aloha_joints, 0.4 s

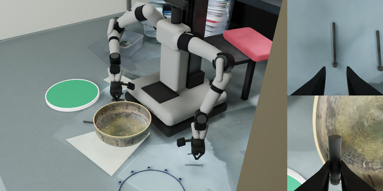R joints -44 51 -70 -120 -41 4 -75, 342 -79 191, -1 0 -100, 55 84 0, 15. L joints -17 92 -64 -102 36 23 -16, 179 458 72, 0 0 -100, -64 -77 0, 30. Camera 1105 1315 1300, -47 -68 -56, -82 57 0
[-0.304, 1.597, -1.124, -1.772, 0.622, 0.400, -0.276, 0.33, -0.760, 0.888, -1.225, -2.092, -0.711, 0.075, -1.304, 0.17]

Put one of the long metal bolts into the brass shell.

[-0.304, 1.597, -1.124, -1.772, 0.622, 0.400, -0.276, 0.33, -0.728, 0.483, -1.193, -1.726, -0.828, -0.208, -1.349, 0.00]
